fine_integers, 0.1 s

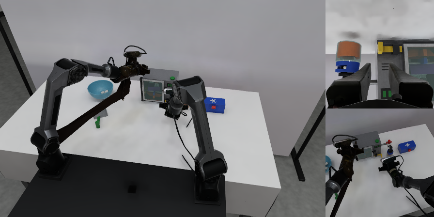R 470 -114 85, 85 9 -52, -9 100 3, 25. L 560 68 239, 91 -23 -35, 23 97 -4, 33. Camera -498 -229 888, 75 13 -65, 18 -98 0
46969,-11421,8541,-777,21138,792,2522,56046,6820,23907,1979,19209,-1959,3314

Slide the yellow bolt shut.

48287,-11000,6925,-330,20265,357,2466,56093,6916,24315,1977,19090,-1958,3390
